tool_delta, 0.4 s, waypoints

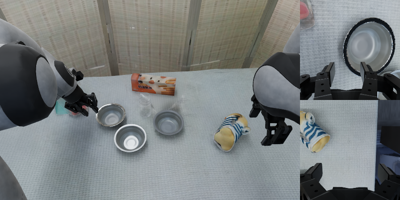R 296 488 327, -1 100 0, 3 0 -100, 85. L -264 694 560, 34 94 5, 94 -34 9, 41. Camera 794, -1 75 67, 100 1 0

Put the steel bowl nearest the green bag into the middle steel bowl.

L515496520498502487499
